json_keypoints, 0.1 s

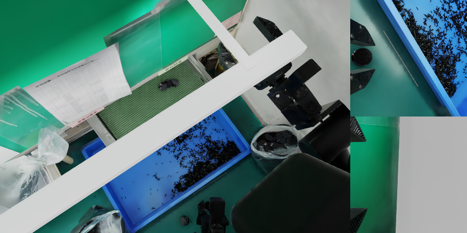R 438 -223 610, 99 6 14, 5 -100 5, 103. L 120 1 39, 42 -30 -86, -59 -81 0, 41. Camera 172 120 1214, 25 -17 -95, -56 -83 0
{"right": {"points": [319.1, -229.8, 593.2, 434.8, -161.8, 606.5, 440.8, -284.5, 612.5]}, "left": {"points": [69.5, 37.2, 142.0, 101.9, -23.8, 39.3, 137.8, 25.3, 39.4]}}

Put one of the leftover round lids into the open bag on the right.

{"right": {"points": [319.0, -229.9, 593.4, 434.7, -161.8, 606.5, 440.8, -284.5, 612.5]}, "left": {"points": [71.0, 38.4, 165.0, 103.2, -22.5, 62.1, 139.1, 26.6, 62.3]}}
